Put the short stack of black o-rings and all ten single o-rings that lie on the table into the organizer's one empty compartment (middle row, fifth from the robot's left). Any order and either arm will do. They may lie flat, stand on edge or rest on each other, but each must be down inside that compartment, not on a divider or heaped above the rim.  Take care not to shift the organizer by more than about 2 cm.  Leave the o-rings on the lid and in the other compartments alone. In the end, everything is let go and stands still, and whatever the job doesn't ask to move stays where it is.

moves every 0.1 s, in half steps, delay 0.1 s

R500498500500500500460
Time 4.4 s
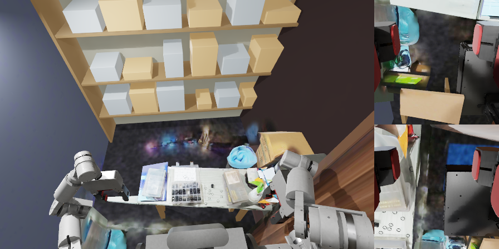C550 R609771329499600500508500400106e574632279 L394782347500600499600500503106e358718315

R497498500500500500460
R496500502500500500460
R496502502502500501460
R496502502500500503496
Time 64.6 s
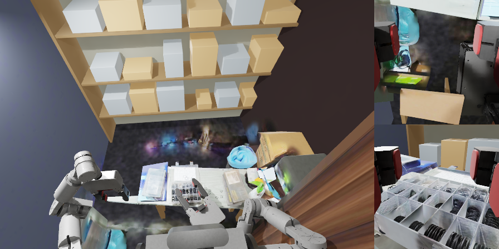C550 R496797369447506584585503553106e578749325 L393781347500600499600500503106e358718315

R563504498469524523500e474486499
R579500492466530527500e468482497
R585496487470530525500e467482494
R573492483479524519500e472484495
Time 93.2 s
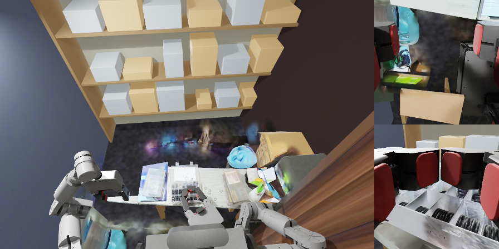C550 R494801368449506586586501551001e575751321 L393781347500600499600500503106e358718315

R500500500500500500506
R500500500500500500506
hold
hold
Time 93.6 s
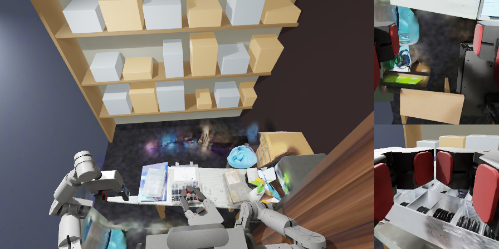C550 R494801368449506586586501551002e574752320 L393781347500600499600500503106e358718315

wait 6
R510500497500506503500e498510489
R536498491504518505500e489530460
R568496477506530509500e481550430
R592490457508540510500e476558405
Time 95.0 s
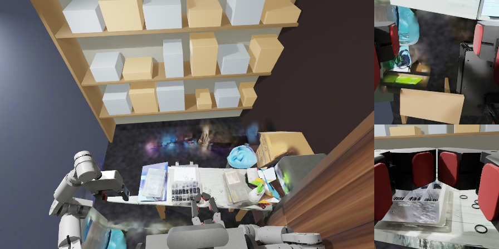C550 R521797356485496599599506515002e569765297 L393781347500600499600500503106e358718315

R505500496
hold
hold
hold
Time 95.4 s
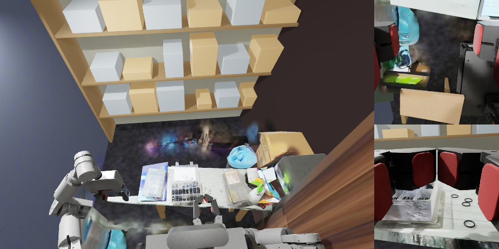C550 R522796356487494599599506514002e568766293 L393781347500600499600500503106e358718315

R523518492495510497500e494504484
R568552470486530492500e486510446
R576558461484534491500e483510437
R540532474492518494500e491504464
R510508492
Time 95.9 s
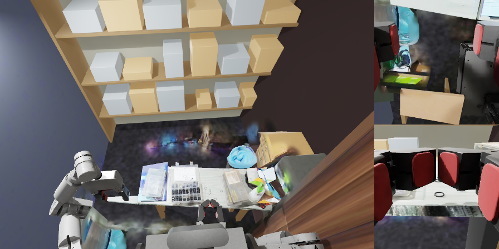C550 R533806350504504600600500496002e566767286 L393781347500600499600500503106e358718315

hold
hold
hold
R500508503499500502540
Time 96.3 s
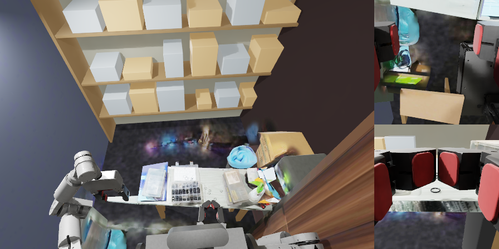C550 R533806351504503600600501496002e566767285 L393781347500600499600500503106e358718315

R501514508499500502540
R503518507498500499513
R500520503
R500522500e515512486
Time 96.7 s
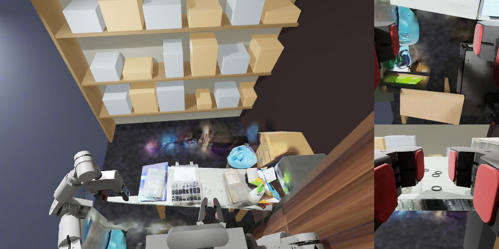C550 R533807352504503600600501496040e566768285 L393781347500600499600500503106e358718315

R500522500499500502512e517514483
R501520498
R500516500
R500514500498500499513
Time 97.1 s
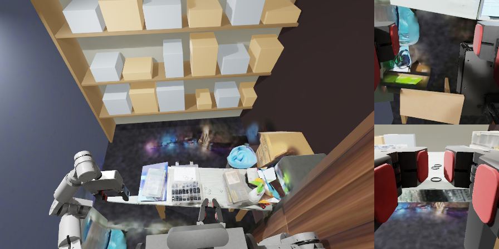C550 R533811352505504600600502495042e568770282 L393781347500600499600500503106e358718315

R500510500
R500506500500500500462
R498502499500500500475
hold
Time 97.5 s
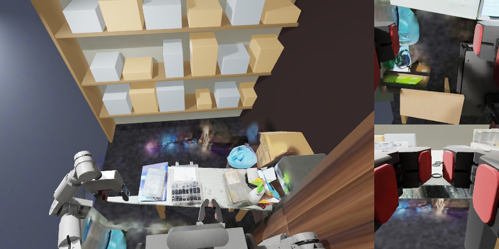C550 R533812353504503600600502496012e568770281 L393781347500600499600500503106e358718315

hold
hold
hold
R500492500
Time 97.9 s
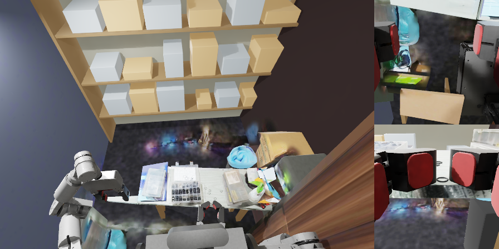C550 R533812353504503600600501496002e569770281 L393781347500600499600500503106e358718315

R500482500
R500474500e514506512
R502470501503500500500e514506512
R500470500
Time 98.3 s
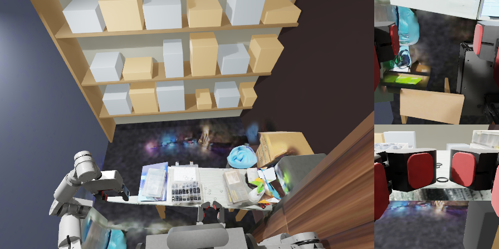C550 R533810352504505600600501495002e569770283 L393781347500600499600500503106e358718315

R500472500
R502470501
R502472501
R499482502e513508502
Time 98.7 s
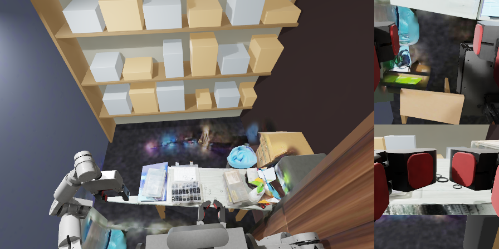C550 R533804351504504600600501496002e570770286 L393781347500600499600500503106e358718315

R499492502e513510495
R499494502
hold
hold
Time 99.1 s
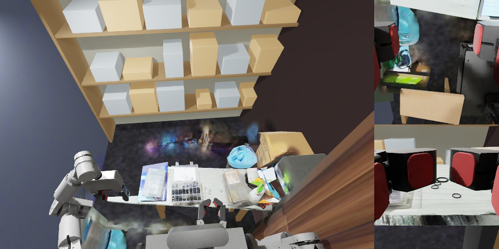C550 R533801352505503600600501495002e571770287 L393781347500600499600500503106e358718315

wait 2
R487498508500496503500e499496509
R449494528501486508500e491486533
R406488546500472510500e483470562
R381484551499462509500e480452584
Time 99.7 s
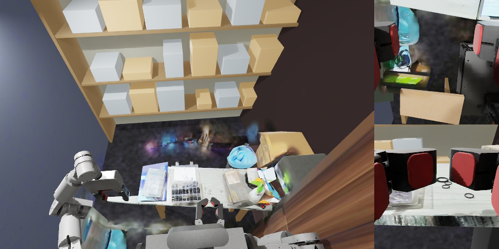C550 R526802355497504600600504503002e570768291 L393781347500600499600500503106e358718315

R374484551499458504500e476438590
R388490544500458497500e476430586
R416496536501464491500e480430574
R448502529501474488500e484440555
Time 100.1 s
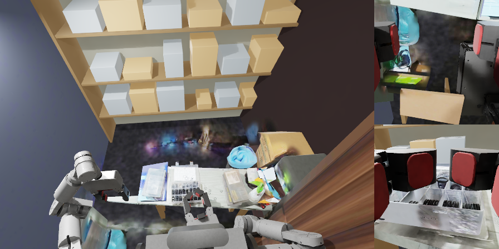C550 R502799365468504595595506532002e566757308 L393781347500600499600500503106e358718315

R475504519501484491500e490460535
R492498511502494497500e497484515
R499498504
hold
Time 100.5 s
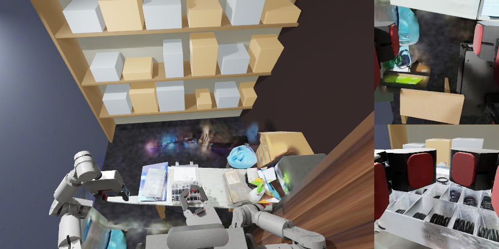C550 R497799369459504591591501542002e564749315 L393781347500600499600500503106e358718315

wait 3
R496504499
R493508500
R493510500
R493508500e524522500
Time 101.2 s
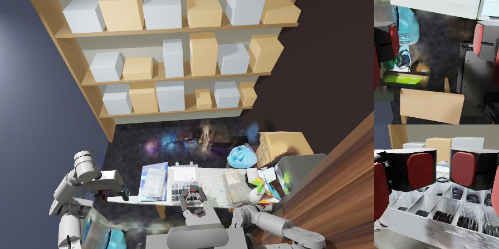C550 R496800369459505591591501541002e564750314 L393781347500600499600500503106e358718315

R494506501e530524502
R496508502
R494508501
R497506500
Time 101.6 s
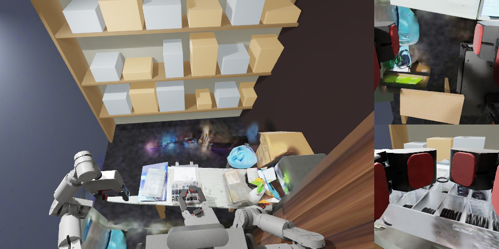C550 R494802369458505591591501542002e568754314 L393781347500600499600500503106e358718315

R500504500e522518501
R500502500500500500535e526520501
R500498497500498500535
R500500500500500500509
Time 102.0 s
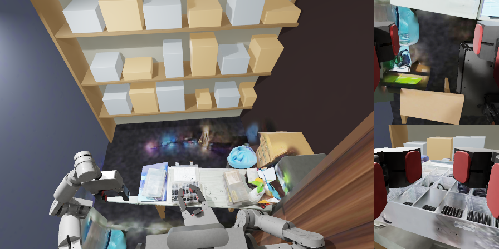C550 R494803368458505591591501542040e571756313 L393781347500600499600500503106e358718315

R499498502500500500506
R500488500500500500465e515506506
R502478501500500500477e520506509
R502484501
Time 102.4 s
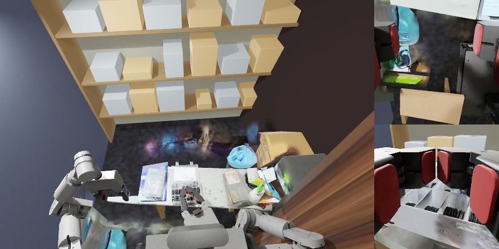C550 R494801368458505591591501542005e572756314 L393781347500600499600500503106e358718315

R500496500
hold
hold
hold
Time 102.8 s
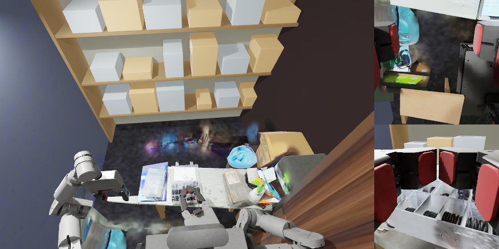C550 R494800368458505591591502542002e573757314 L393781347500600499600500503106e358718315

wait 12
R532500496502510501500e493508485
R600494483505526506500e479520456
R643474464511536512500e473528434
R612462462512530511500e479522443
R549478478507514505500e488510472
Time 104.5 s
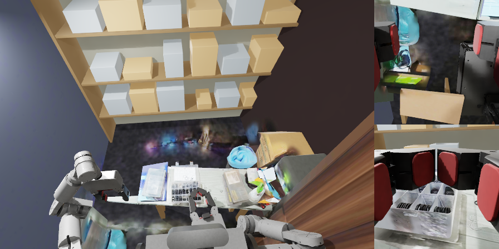C550 R517796363478497598597505522002e570760307 L393781347500600499600500503106e358718315

R509496494
hold
hold
hold
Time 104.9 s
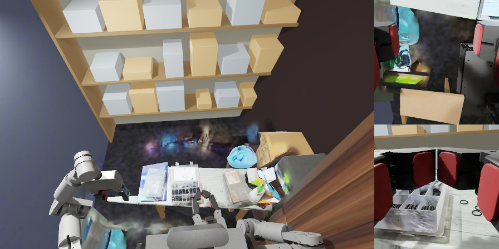C550 R518795362479497598598506521002e569761303 L393781347500600499600500503106e358718315

hold
R511506498500502500500e501502496
R538522495497510498500e496506485
R567538488493522495500e490508473
R588542479492528494500e485510462
R591536471493528493500e486508464
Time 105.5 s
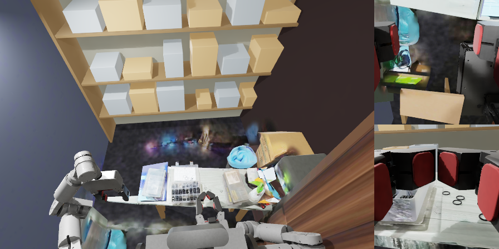C550 R528800361489500599599504511002e567762300 L393781347500600499600500503106e358718315

R581526472495524494500e487506466
R553516481498516496500e491504479
R520504492500506500500e497502490
R504500498
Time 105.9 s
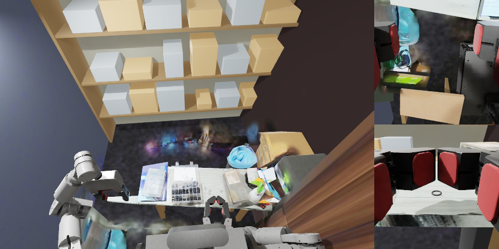C550 R542805357504503600600501496002e565763295 L393781347500600499600500503106e358718315

hold
hold
hold
R500508503498500499540
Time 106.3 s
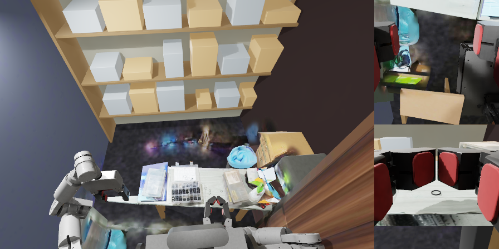C550 R542805357504503600600501496002e565763294 L393781347500600499600500503106e358718315

R503514507498500499540
R502518504500500500516
R502522501500500500506
R500524500e517516490
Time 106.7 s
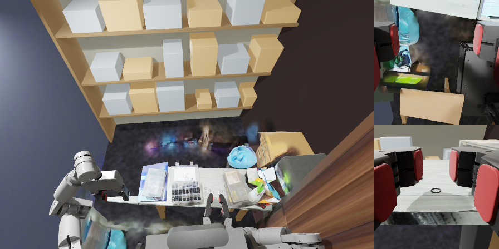C550 R542808357504503600600501496034e566764294 L393781347500600499600500503106e358718315

R500522500498500499508e519516491
R500518500
R500516500
R500514500499500502510
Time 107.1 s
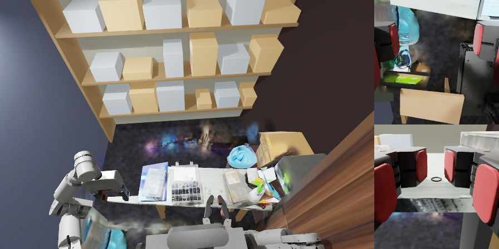C550 R542812358504503600600501496054e568766292 L393781347500600499600500503106e358718315

R500512500
R500504500500500500460e511508495
R500504500500500500467e511508498
R500500500500500500500
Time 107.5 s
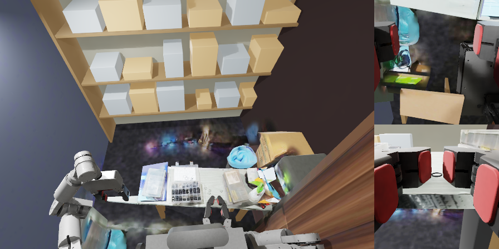C550 R542812358504503600600502496012e569767291 L393781347500600499600500503106e358718315

R500500500
hold
hold
hold
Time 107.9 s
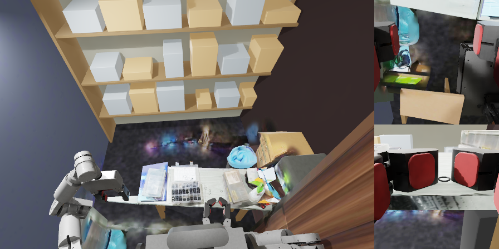C550 R542812358504503600600501496002e569767291 L393781347500600499600500503106e358718315

R500492500497500500500
R500484500
R500476500
R500472500506500499500
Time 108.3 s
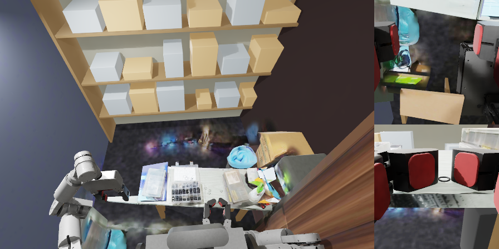C550 R542811357504505600600502496002e569767292 L393781347500600499600500503106e358718315

R500470500508500499500e510508497
R501472498e511508498
R501472498504500501500
R501474498507500500500
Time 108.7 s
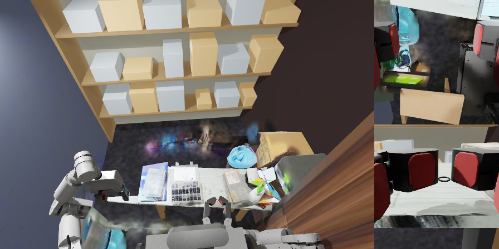C550 R542805357504501600600502496002e570767293 L393781347500600499600500503106e358718315

R500486500
hold
hold
hold
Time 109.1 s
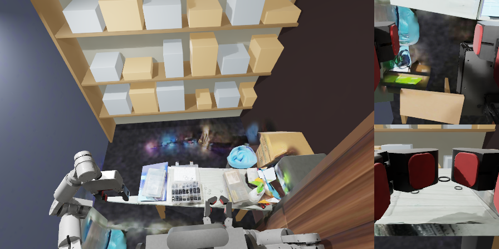C550 R543802357504498600600502496002e570767295 L393781347500600499600500503106e358718315

R483500507499496502500e496494509
R443496526498484506500e491482530
R395492546497468508500e486464558
R359486550497456508500e480446577
R348484542495448504500e480434581
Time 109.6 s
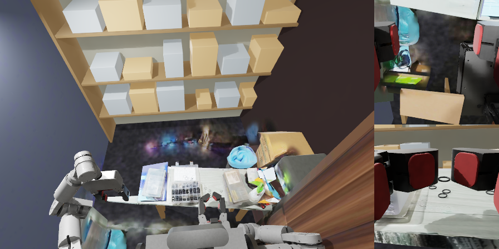C550 R523801364484500599598506516002e568760303 L393781347500600499600500503106e358718315

R360488526495450497500e482426578
R385492514497454490500e481428565
R419498504498464489500e485438548
R458502500499480492500e492462526
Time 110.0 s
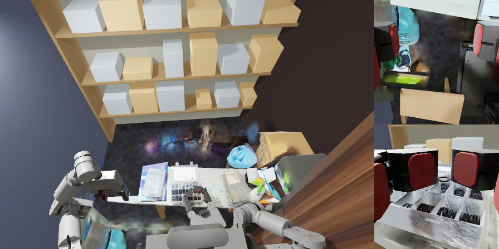C550 R499800368452504588588502548002e565748316 L393781347500600499600500503106e358718315

R484500501500492497500e496484509
hold
hold
hold
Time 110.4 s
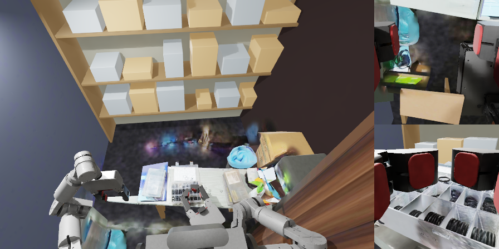C550 R497799369449505586586501551002e564744319 L393781347500600499600500503106e358718315

hold
R496504499
R490508500
R490508500
R491508499e527520504
R493508500e533524506
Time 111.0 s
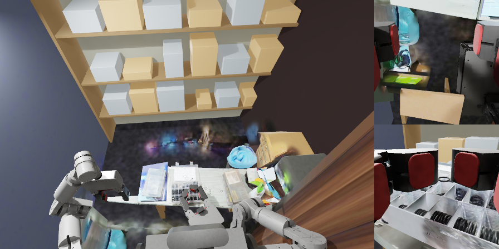C550 R494800368449505586586501551002e564745318 L393781347500600499600500503106e358718315

R491506499
R493506500
R494504501e520516502
R497504500e527520504
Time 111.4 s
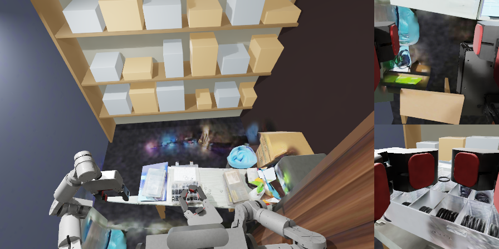C550 R493802368449505586586501551002e567748318 L393781347500600499600500503106e358718315

R503506500
R500504500500500500535
R500500500500500500535
R500500500500500500508e522512503
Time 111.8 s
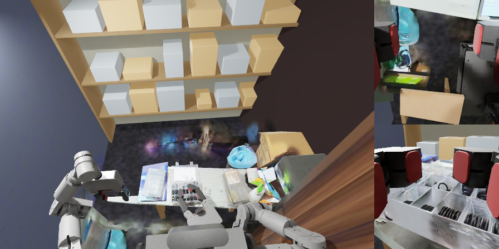C550 R493802368449505586586501551036e571751319 L393781347500600499600500503106e358718315

Re527516504
R503490500500500500540
R502478501501500498540
R500484500500500500538
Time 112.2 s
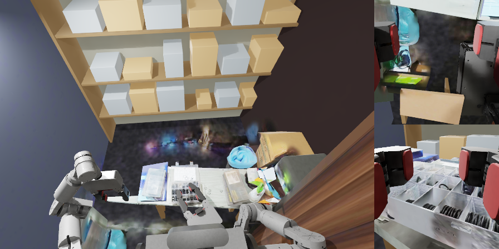C550 R493802367449506586586501551069e573752319 L393781347500600499600500503106e358718315

R500494500500500500540e508504503
R500500500500500500512e509506501
hold
hold
